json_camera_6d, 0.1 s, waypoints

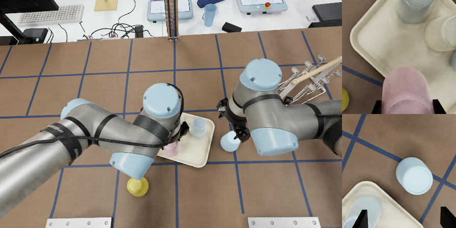R 208 48 673, 6 42 91, 47 79 -39, 88. L -4 102 663, 5 41 91, 88 -44 16, 61. Camera 795, -5 -41 -91
{"right": {"position": [0.208, 0.048, 0.673], "rotation": [0.882, -0.446, 0.151, 0.468, 0.791, -0.394], "gripper": 0.088}, "left": {"position": [-0.004, 0.102, 0.663], "rotation": [-0.469, -0.795, 0.385, 0.882, -0.444, 0.159], "gripper": 0.061}}

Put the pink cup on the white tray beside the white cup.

{"right": {"position": [0.217, 0.053, 0.677], "rotation": [0.883, -0.444, 0.153, 0.466, 0.795, -0.389], "gripper": 0.087}, "left": {"position": [-0.002, 0.098, 0.672], "rotation": [-0.470, -0.793, 0.387, 0.881, -0.445, 0.157], "gripper": 0.021}}
